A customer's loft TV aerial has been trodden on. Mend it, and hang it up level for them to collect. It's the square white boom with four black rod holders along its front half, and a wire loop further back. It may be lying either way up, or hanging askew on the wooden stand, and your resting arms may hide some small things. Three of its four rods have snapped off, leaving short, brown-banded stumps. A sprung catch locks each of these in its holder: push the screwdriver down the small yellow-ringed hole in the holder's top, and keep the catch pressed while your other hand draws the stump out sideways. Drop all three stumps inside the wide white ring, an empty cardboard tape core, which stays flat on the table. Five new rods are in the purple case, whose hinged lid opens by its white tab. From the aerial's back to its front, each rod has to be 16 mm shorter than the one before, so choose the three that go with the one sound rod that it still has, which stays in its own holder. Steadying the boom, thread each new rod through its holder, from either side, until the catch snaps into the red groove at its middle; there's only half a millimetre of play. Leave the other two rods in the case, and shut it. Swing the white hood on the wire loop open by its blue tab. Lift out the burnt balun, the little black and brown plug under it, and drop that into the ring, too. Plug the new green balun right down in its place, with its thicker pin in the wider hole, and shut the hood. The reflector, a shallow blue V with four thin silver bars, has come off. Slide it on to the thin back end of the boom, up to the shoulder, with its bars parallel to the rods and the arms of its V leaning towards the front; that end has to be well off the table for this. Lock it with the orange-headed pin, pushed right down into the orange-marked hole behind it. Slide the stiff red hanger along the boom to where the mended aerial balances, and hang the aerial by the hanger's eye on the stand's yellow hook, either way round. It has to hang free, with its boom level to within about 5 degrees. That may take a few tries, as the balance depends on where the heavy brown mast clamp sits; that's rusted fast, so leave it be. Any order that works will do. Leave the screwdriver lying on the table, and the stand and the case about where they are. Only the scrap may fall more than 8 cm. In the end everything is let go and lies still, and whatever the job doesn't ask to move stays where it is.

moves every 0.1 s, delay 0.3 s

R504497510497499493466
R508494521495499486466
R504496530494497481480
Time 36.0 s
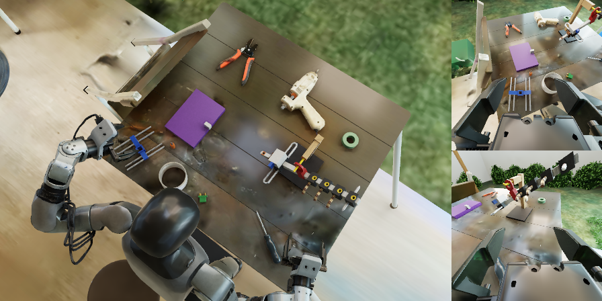C573 R552777269522528594597507475082e505785221 L430758336569559541553497415082e384745281

R499499533495495479500
R490496535498496481500
R484492536501498483500
R481489532503498486500
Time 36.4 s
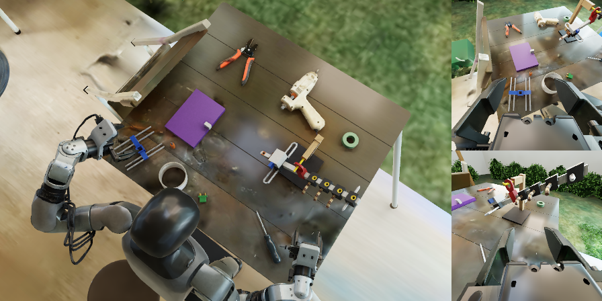C573 R554776276524529593597492478049e506785223 L430758336569559541553497415082e384745281

R483488533502503487500
R484488535502509487500
R487490530501509490500
R490493528500512491500
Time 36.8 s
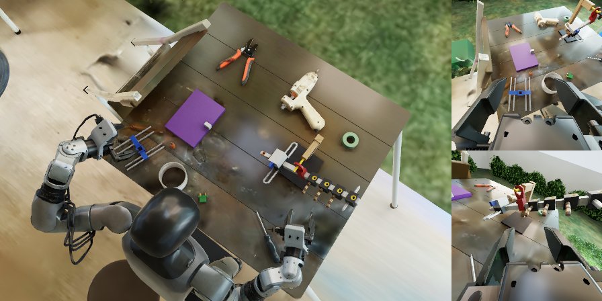C573 R549774288527524593594474480049e504788228 L430758336569559541553497415082e384745281

R493494529499515491500
R494497521499511494500
R496498518499511495500
R498498517499511495500
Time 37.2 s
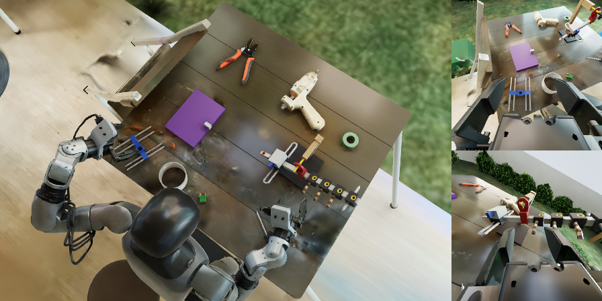C573 R546771299541519589587463468049e503789234 L430758336569559541553497415082e384745281

R497498518498511495500
R499500511498509496500
R499500509498507497500
R499499509499506497500
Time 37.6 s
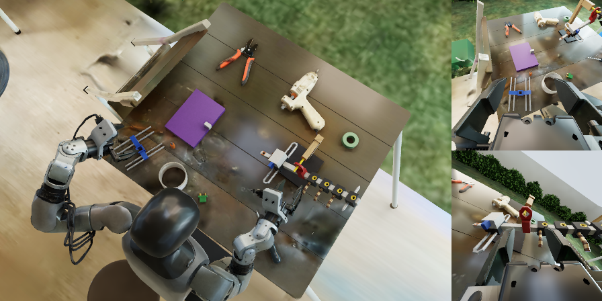C573 R544770306554517582579457457049e503789241 L430758336569559541553497415082e384745281

R499497509499506497500
R499498508499506497500
R500497508499506497500
R500497506500505498500
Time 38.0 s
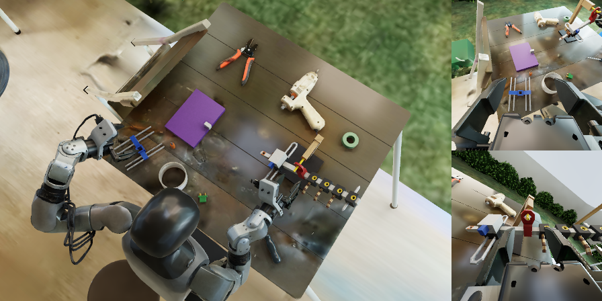C573 R544771310561518577574453452049e503789247 L430758336569559541553497415082e384745281

R500497505500504498500e491500511
R499497504500503498500e490500509
R499495504
R500495502
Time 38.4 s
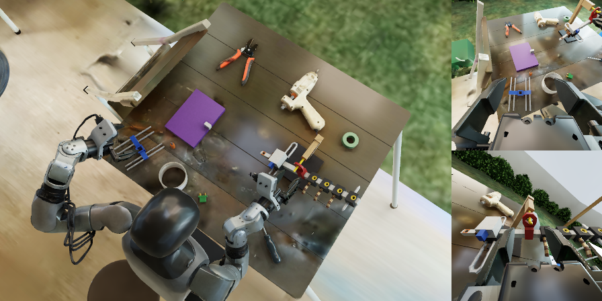C573 R544771312566517573570451448049e503788251 L430758336569559541553497415082e384745281

R498495502
R498495502
R498496502
R498496502
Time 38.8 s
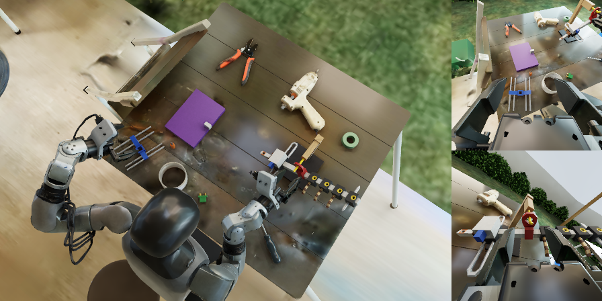C573 R544771313568517571568449447049e501788252 L430758336569559541553497415082e384745281

R498496502
R498496502
R498496502
R498496502
R498496501
R499497501
R499497501
R499498501
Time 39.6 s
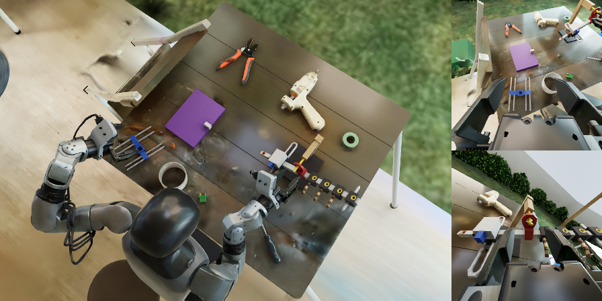C573 R544770313568517571568449447048e501788252 L430758336569559541553497415082e384745281

R499498501
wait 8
R505501505
R510502510502500500500
R514504514
R514504513
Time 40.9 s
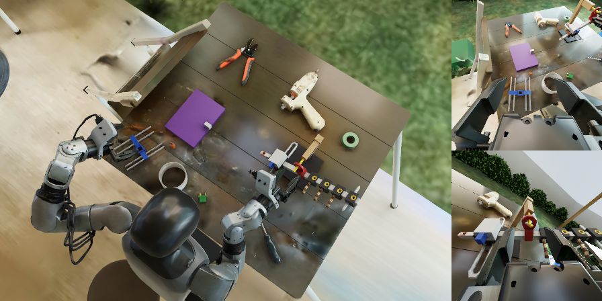C573 R544770313568516571568449447048e501788253 L430758336569559541553497415082e384745281

R510502509
R507502507
R506501507
R506501507
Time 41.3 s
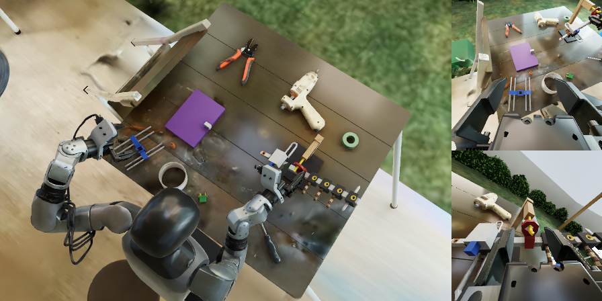C573 R549771318568515571568450446048e501787255 L430758336569559541553497415082e384745281

R505501506
R503500503
R501500502
hold
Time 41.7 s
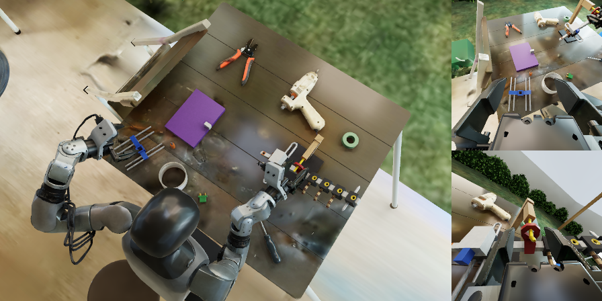C573 R550771319568515571568450446048e502787256 L430758336569559541553497415082e384745281

hold
R500499501501499500460
R500499501501499500460
R500499500501500500467
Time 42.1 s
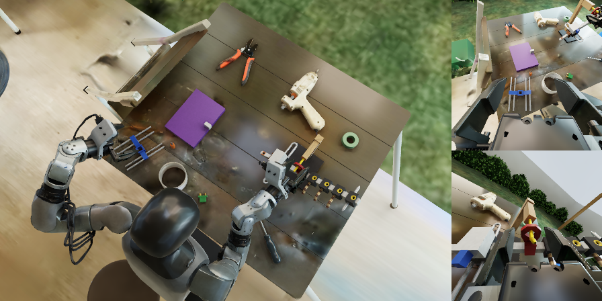C573 R551771320568515571568450446048e502787256 L430758336569559541553497415082e384745281

R499500500501500500471
R500500500500500500471
R500500500500499500471
R499498500
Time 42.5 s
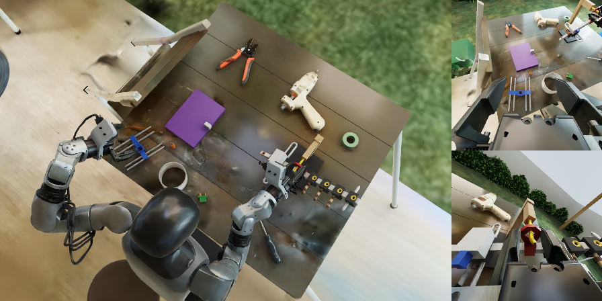C573 R551771320568515572568450446030e502787256 L430758336569559541553497415082e384745281

R498496500
R497494500
R497492499
R497493500
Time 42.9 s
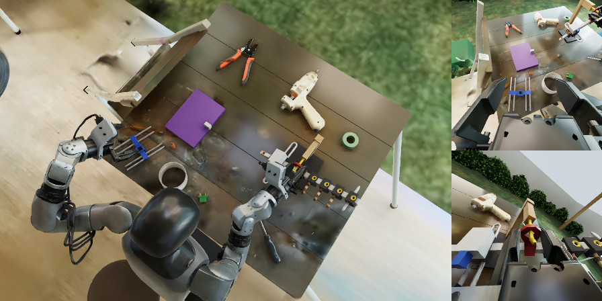C573 R551771320568515572568451446030e502787256 L430758336569559541553497415082e384745281

R498493501
R499493501
R499493501
R499493501
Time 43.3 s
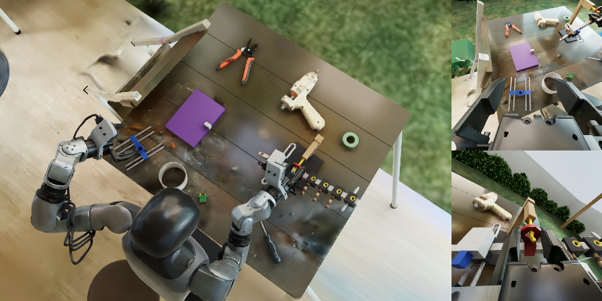C573 R550771320568517571569451446030e502786257 L430758336569559541553497415082e384745281

R499493501
R500493501
R500493501
R501494500
R501494500
R501494500
R501495500
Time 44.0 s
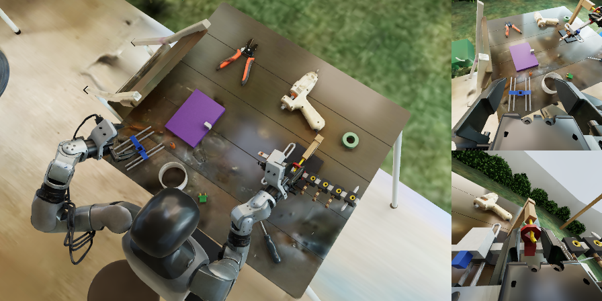C573 R550771320567517572569451447030e502786257 L430758336569559541553497415082e384745281

R501495500
R501495500
R501495500
R501495500
R500495500
R500496500
R501497500
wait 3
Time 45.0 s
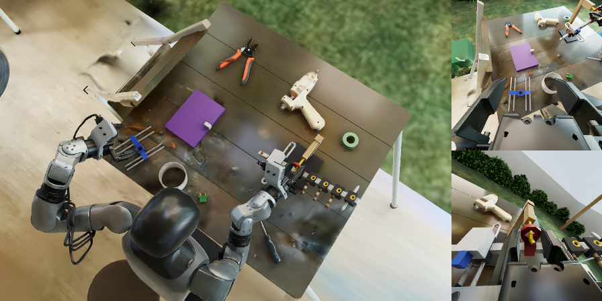C573 R550770320567516572569451447030e502786257 L430758336569559541553497415082e384745281

hold
R498500497 L502499503504507499464
R495501494 L504498506508514498464
R493500491 L505497509511518499479
R493500491 L505498508512518499500
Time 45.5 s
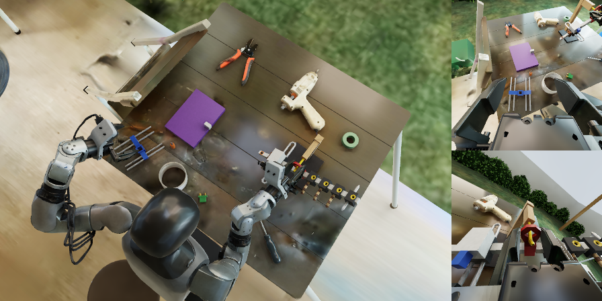C573 R550769320567515572569451446030e502786257 L430758336570559540552497414075e384745281

R493498491 L506498508512518499500
R494497491 L506499507513518499500
R493496489 L507499507513519500500
R491497488 L507499506514519500500
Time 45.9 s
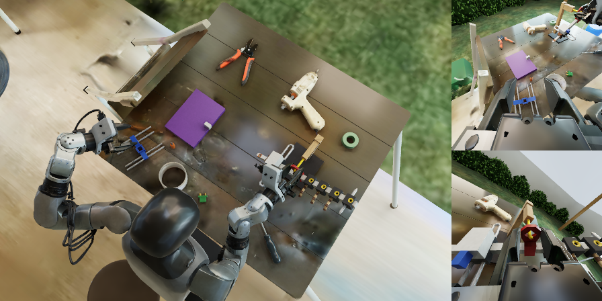C573 R547769317567515572569451447030e502787255 L432756339581550531531509405047e384748285

R490498486 L508499506514518500500
R488500485499501499490 L509500506514518500500
R488496488498502494490 L511500505514518500500
R488491490498504489490e490504496 L511500504514518501500
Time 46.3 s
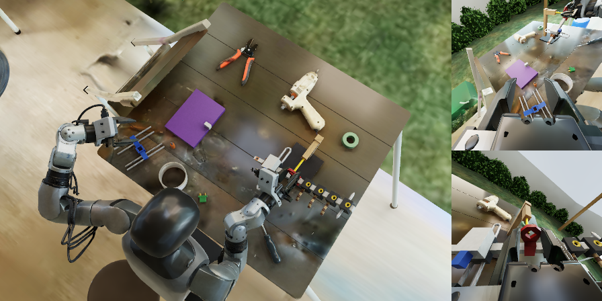C573 R545767314568514572568450446030e502787254 L435755341587545522513522403047e385751289

R489488492497504485490e488504496 L512501503515518501500
R490486492497505483490 L514501503515518501500
R489489494497504482490 L516501502515517501500e506491517
R489493495497504483490 L517502501515517501500e507488517
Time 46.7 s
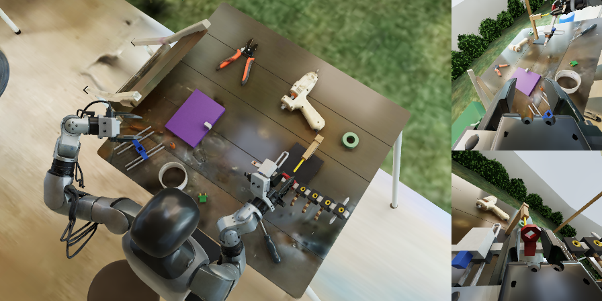C573 R541764310570509571562444445030e501788252 L438755344590542510492539408047e387753296

R489496494498504483490 L520500500515518500500
R489495494498504482490 L521499500516518499500
R489498493499503482490 L523501498515518501500
R489498493500502482490 L523503497514518502500
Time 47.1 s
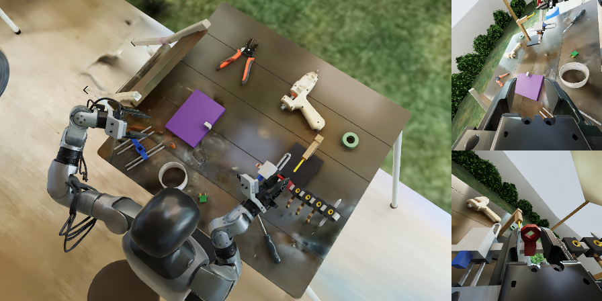C573 R537760309573495568547431445030e498790249 L443756345590543499473553420047e390750302

R489500493502500483490 L526504496514518502500
R488502494503498484490 L527504496514517502500
R489503493506495485490 L529506495513517502500
R490504493507493487490 L530507494513517502500
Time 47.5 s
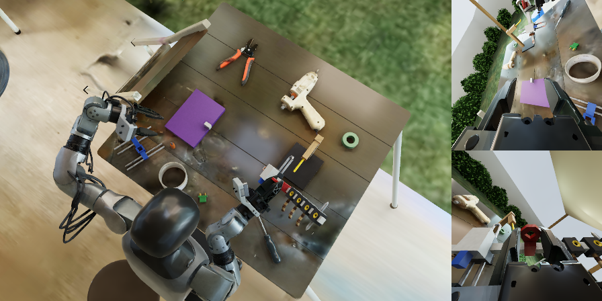C573 R533758306572479566528422444030e498791242 L451757345588547487456566439047e395746309

R493505493509491490490e503495471 L531507493512517502500
R497505491510491492490 L532505493512516501500e536484516
R499505492511489496490 L535499494514516499500e527500513
R501505492511488498490 L538497493516518500500
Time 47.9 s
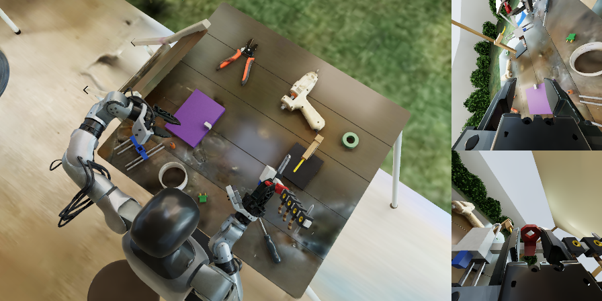C573 R528759304561462569517421441030e500790231 L462761343579556477439569461047e405735316

R502507493510487501490 L539498491517517502500
R505506494506493502490 L528489496513510498500
R506504495503498503490 L519478500511505495500e500508502
R506502495501502502490 L510480501506502495500
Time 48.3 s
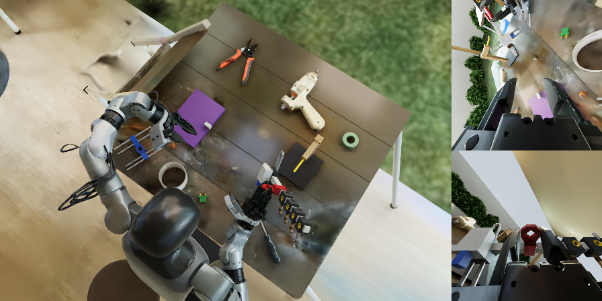C573 R526761303546449573522427435030e503787224 L472769339568565467428567482047e415734322

R506502495500503501490 L506486501503501496500
R507502496499503501490 L504489500503501497500
R507502496499503501490 L502493500
R506502496499503501490 L502494499
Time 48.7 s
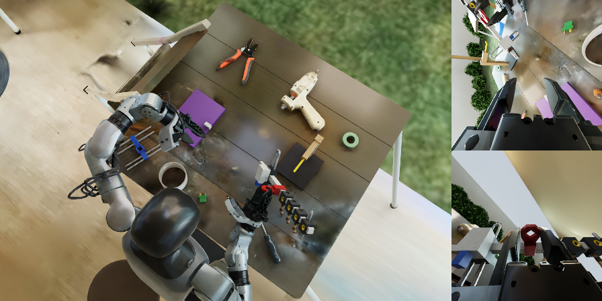C573 R526761302542447573527430434030e505786223 L477767338567568469427568493047e416738323

R506503496499503501490 L502493499
R506502496499503501490 L502493499
R506502496499503501490 L502493500
R506503496499503501490 L502493500
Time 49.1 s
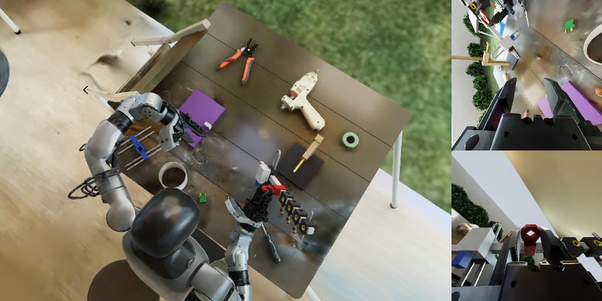C573 R526761302542447573527430433030e505786222 L477767338567568470427568494047e416738323

R506502496500503501490 L502493500
R506503496499503501490 L502493500
R506503496499503501490 L502492500
R506502496499503501490 L502492500
R506502496500503501490 L502492500
R506502496500503501490 L502492500
R506502497500503502490e498500499 L502492500
R506502498501502504490e499500500 L503492500
R506503499502500507490e501500502 L502494500
R506504501504499511490e502501504 L501496500
R506505503505498514490e504501506 L501497500
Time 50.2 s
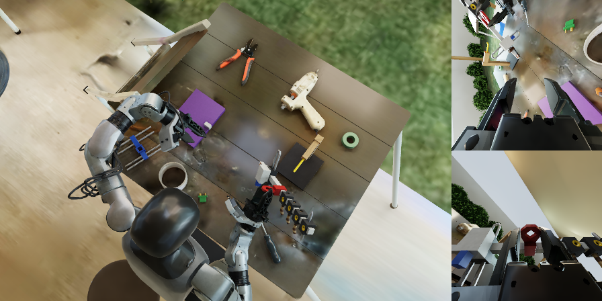C573 R526761302543447573527431433030e505786223 L477766338567568470428569495047e416738323

R506507505506497517490e505501508 L501497500
R506509507505496520490e505501509 L501497500
R505512509505496522490e506500510 L501497500
R504514510504496524490e507500512 L501497500
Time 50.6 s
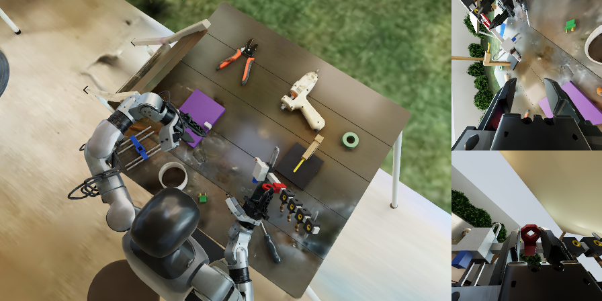C573 R527761304546447572538439431030e506786225 L478766338567568470428569495047e416738323

R503518511503495526490e507499512 L501497500
R502522512501495527490e507499512 L501497500
R501524513499496527490e508498513 L501497500
R499525514497496526490e508497514 L501497500
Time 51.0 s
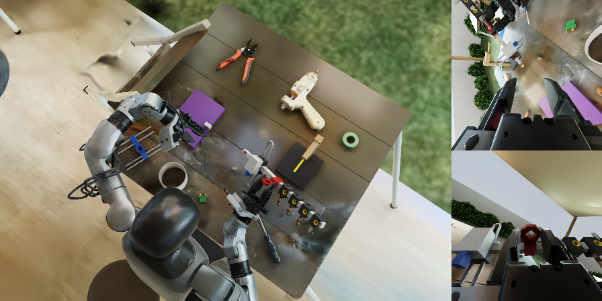C573 R527764308553454571556456430030e509786230 L478765338567568470428569495047e416738323

R497528514495496525490e507497514 L501498500
R495530512493497524490e507497513
R494530511492497523490e507496513
R493529509491497521490e506496512
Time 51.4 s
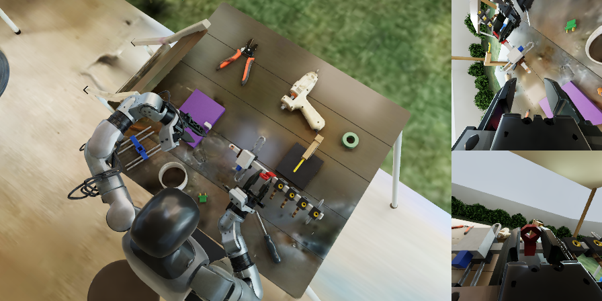C573 R525770313559471575572477434030e513785235 L478765338568567470428569495047e416738323

R492529508490498519490e505496511
R492528506490499517490e504496511
R493525504490499515490e504496510
R493522502491499513490e503497508
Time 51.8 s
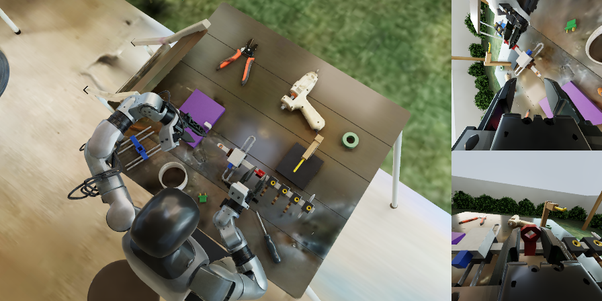C573 R522779318560493580579491439030e515783240 L478765338568567470428570495047e416738323

R495518501492500510490e502497506
R497513501494501508490e501498505
R500509500496501505490e501499503
R501505500498501503490e500500501
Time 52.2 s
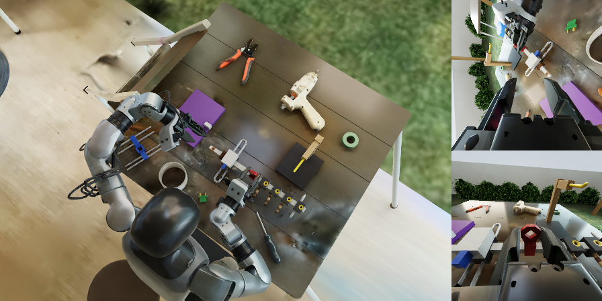C573 R518786319558511581581497442030e517782243 L478765338568567470429570495047e416738323

R502502500
R503500501
R503500501
R503500501
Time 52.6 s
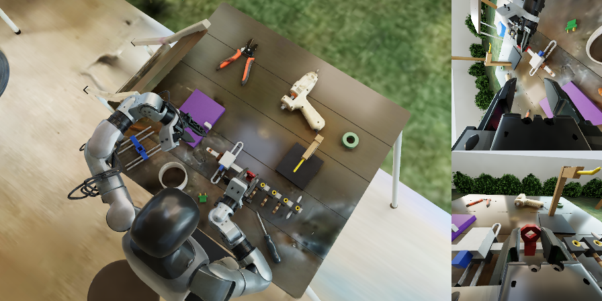C573 R517789319557518580582499442030e518781245 L478765338568567470429570495047e416738323

R503500500
R503500500
R503499501
R503499501
R503500500
R503500500
R503500500
R503499500
R503500500
R503504501
R502509500
R502511500
R501506501
R501505501
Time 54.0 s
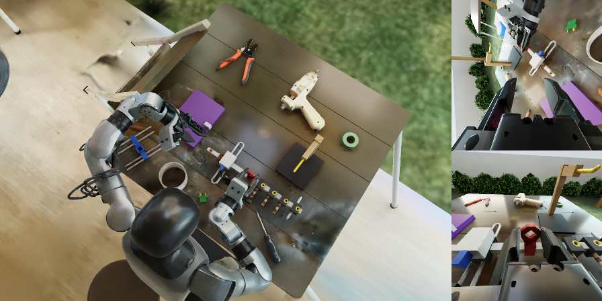C573 R518791319558518579581498441030e518781244 L478765338568567470429570495047e416738323

R501506501
R501507501
R500507501
R500507501
